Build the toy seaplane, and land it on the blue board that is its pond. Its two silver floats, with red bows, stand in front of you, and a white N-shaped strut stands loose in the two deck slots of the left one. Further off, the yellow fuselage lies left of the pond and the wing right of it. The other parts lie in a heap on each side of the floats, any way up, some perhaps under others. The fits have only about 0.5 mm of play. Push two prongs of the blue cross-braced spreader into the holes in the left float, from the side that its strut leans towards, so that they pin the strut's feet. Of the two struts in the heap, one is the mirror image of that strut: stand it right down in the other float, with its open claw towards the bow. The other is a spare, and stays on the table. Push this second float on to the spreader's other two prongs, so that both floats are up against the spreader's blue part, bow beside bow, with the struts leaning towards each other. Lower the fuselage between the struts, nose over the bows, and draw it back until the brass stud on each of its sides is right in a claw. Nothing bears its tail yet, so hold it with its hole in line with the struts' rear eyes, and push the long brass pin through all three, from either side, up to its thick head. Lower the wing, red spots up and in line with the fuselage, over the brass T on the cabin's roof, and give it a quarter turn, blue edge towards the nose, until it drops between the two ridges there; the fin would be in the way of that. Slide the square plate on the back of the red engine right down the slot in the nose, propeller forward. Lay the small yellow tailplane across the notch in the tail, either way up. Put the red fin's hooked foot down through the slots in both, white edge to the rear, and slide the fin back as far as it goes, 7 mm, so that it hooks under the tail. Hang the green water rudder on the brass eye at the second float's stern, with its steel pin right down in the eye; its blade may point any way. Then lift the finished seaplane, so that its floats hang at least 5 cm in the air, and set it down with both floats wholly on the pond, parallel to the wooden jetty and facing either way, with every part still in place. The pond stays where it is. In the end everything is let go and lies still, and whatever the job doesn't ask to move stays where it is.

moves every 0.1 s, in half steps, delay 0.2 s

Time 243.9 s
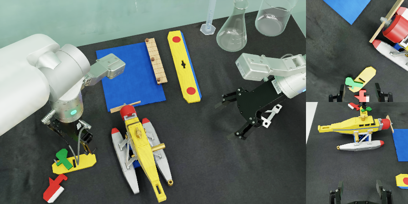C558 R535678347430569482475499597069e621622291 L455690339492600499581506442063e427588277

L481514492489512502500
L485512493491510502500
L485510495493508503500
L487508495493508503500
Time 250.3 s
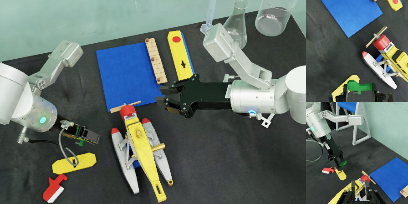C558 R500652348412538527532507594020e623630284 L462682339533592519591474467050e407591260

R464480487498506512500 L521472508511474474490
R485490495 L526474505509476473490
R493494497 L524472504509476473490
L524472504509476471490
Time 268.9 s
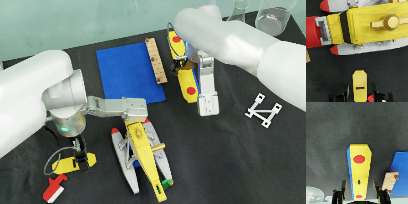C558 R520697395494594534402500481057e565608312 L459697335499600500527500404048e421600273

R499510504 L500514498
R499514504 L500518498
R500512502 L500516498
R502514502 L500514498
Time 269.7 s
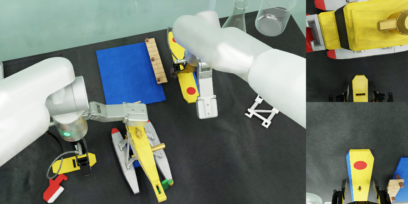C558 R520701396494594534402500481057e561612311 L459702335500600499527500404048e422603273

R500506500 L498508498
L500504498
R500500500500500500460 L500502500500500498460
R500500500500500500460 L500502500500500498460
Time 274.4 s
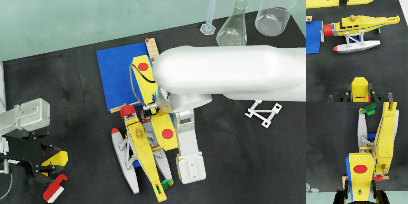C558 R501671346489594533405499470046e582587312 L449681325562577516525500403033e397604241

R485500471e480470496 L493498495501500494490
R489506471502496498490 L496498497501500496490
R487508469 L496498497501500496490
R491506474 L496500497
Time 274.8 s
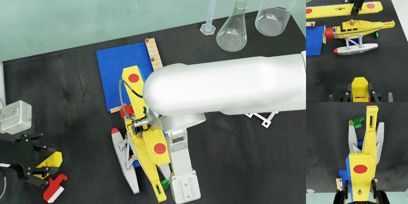C558 R497669338487593533405498467046e580583311 L448679324568572517525500403033e396604238

R492506478e483478495 L497500495501500496490
R493506480e481474494
R498502491500496498490
R498504491
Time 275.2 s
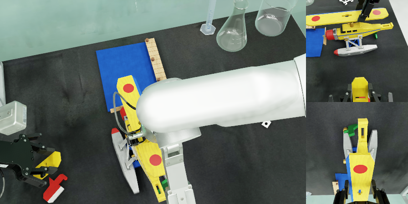C558 R495670333486594533406498466046e577581311 L447679324569570518525500403033e396605238

R496508489
R495510485e482486497
R496508487e483484495
R501502496
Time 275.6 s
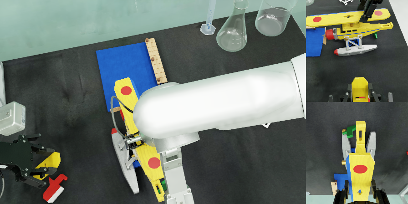C558 R494671331486594532406498465046e576579311 L447679324570570518525500403033e396605237

R500502500
hold
hold
hold
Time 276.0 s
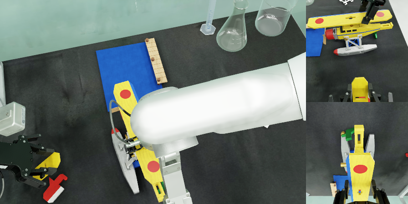C558 R494671330487594532406499465046e574578310 L447679323570570518525500403033e396605237

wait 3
R500502500
R500504500
R500508498
R500508500
R500508500e490492498
R500508500e491492496
R502506502
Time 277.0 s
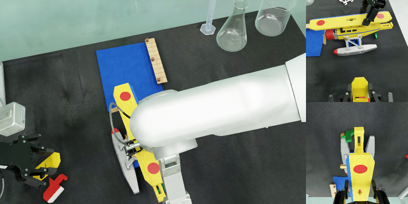C558 R494673330486594532406499465046e574578310 L447679323570570518525500403033e396605237

R502508502
R500510502
R500512500
R500512500
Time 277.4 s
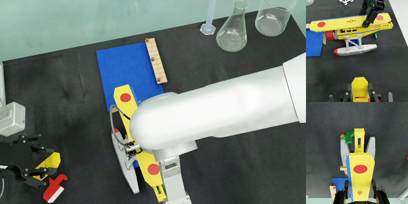C558 R494675330487594532406499465046e573577310 L447679323570570518525500403033e396605237

R500510500
R500506500
hold
hold
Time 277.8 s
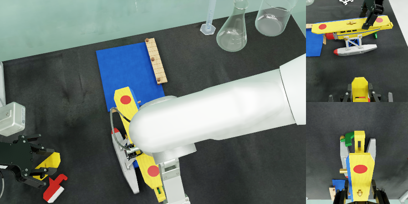C558 R494676330487594532406499465046e572578310 L447679323570570518525500403033e396605237

hold
R504504501500488498514
R506504503500478498500
R511506504500472500500
R515504507500468500493
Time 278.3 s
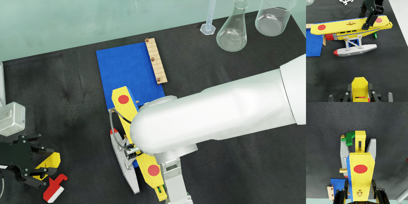C558 R493677330485594532409499459051e573578310 L447679323570570518525500403033e396605237

R517504507500466500491
R514502511500466500494
R514502511500466498500
R514500513500468500500
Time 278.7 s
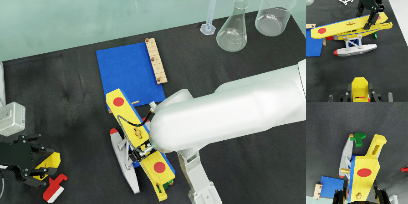C558 R495678331478594527422499438050e578577310 L447679323570570518525500403033e396605237

R512498514500468500500
R513498517502466500500
R511498516502466500500e527512499
R511498516500468500500
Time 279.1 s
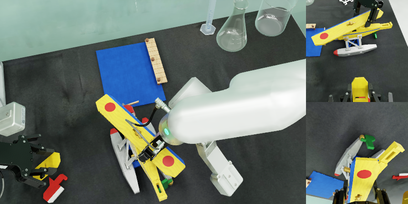C558 R497679332472594521438499421050e582577310 L447679323570570518525500403033e396605237

R506498513500468500500
R505496515500468500500
R505498515500466500500
R509498518500466500500
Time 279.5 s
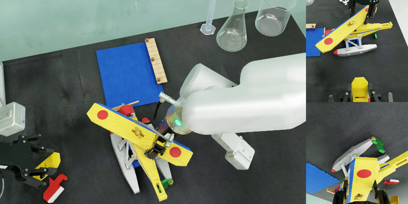C558 R498679335467594512464500407050e586579309 L447679323570570518525500403033e396605237

R507498520500468500500
R503498519502468500500
R501500516502466498500e491506504
R501500516502466498500e489512504
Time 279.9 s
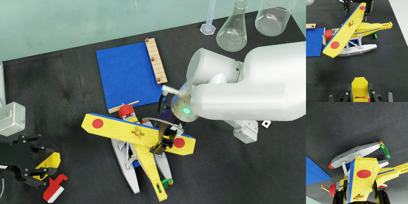C558 R499679337465594503489499401050e585578309 L447679323570570518525500403033e396605237

R495500515500466502500
R495500515500464500500
R499500518502466498500
R497500516502466500500e480516507
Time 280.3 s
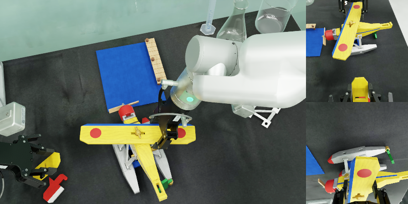C558 R499679340466594494516500401050e583579310 L447679323570570518525500403033e396605237

R497500514500470500500e487522506
R494500509500476502500
R493498505500488500500
R495498503
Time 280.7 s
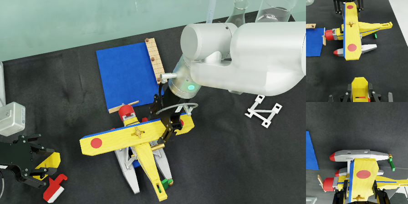C558 R500679342468594487537500407050e579581311 L447679323570570518525500403033e396605237

hold
hold
hold
hold
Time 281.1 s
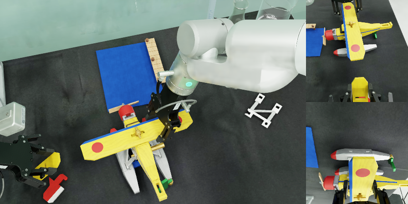C558 R499679343469594486542500409050e577582311 L447679323570570518525500403033e396605237

R500492500500500502506
R502482500500500502506
R504464503
R504452503500504500500
R507458505498514502515
R509470504494522501515e529500497
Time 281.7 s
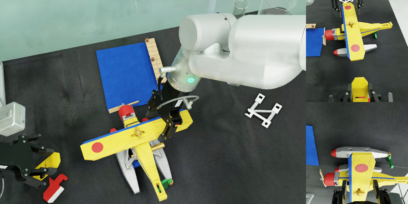C558 R500675343469594485541499409055e578580311 L447679323570570518525500403033e396605237

R513484505490530500510e531508500
R512490502487534502500
R515496505487534502500
R515494505487534502500
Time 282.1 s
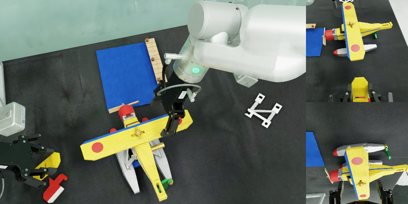C558 R502669344467593486524494403070e583579310 L447679323570570518525500403033e396605237

R516496503486534499500
R514496503486534499500
R513496505486534501500
R515496505486534501500 Le500488502
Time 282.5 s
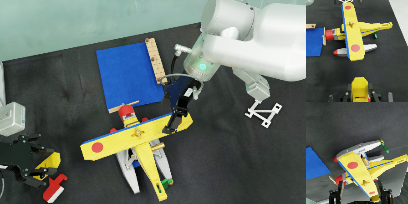C558 R505669345464592486499484401070e587581310 L447679323570570518525500403033e396605237

R515496505486534501500 Le500488502
R514496503486534501500
R516498503484534501500
R516498503484534501500
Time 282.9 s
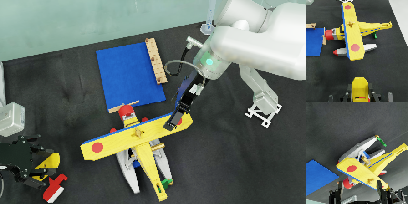C558 R507668346460590486474474407070e592583309 L447679323570570518525500403033e396604238

R516500503484534501500
R516500503484532501500e513492494
R516500503484532499500e509484494
R521502508486532497500
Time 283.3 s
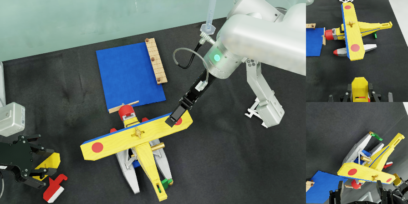C558 R510668346455588485452463420070e597586309 L447679323570570517525500403033e396604238

R518500503484532499500
R522504502482532499500
R520504504482532499500e505480493
R520504504482532499500e505480493
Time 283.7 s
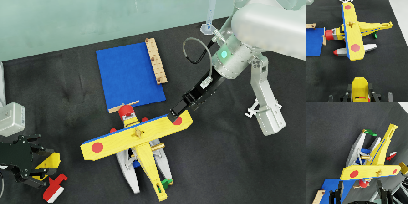C558 R513668347452587486435454439070e599585307 L447679323570570518525500403033e396604238

R521504506482532497500
R518504503482532499500
R520506504482532499500
R520506502482530499500 Le500488502
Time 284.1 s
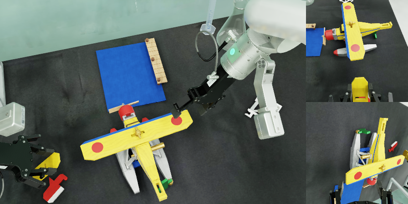C558 R515668347450585485425448460070e600582307 L447679323570570518525500403033e396604238

R520506502480530498500e522514494 Le500488502
R520508504480532498500e525522495
R516506503479532502500
R516506501480530500500
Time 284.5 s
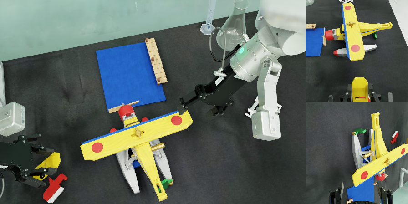C558 R519670347448584485417446485070e602582306 L447679323570569518525500403033e396602238

R520510502478530498500
R520508502478530498500e526524493
R520510502480532498500e530530491
R514506501477532502500
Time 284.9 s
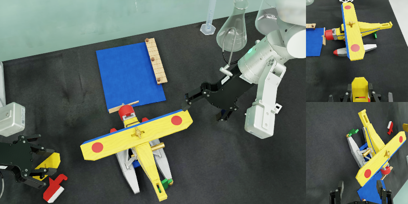C558 R521671347443581484418445513070e604583305 L447679323570570517525500403033e396602238

R515508497476528500500
R518510501478530500500
R520512502478530498500e524524490 L513492498499498504490
R521512498476528498500e524528490 L523484494496498509490
